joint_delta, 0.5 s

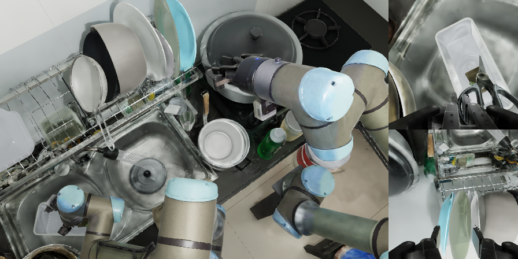R joints 108 -116 84 -108 -100 20, 365 -36 664, 77 8 -63, 2 99 15, 48. L joints -43 -98 -129 -27 102 200, 398 562 86, 5 35 -94, 51 -82 -28, 10. Camera 75 230 1264, 29 -20 -93, -57 -82 0

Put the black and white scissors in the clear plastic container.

R500500500500500500499 L459312477771599279490
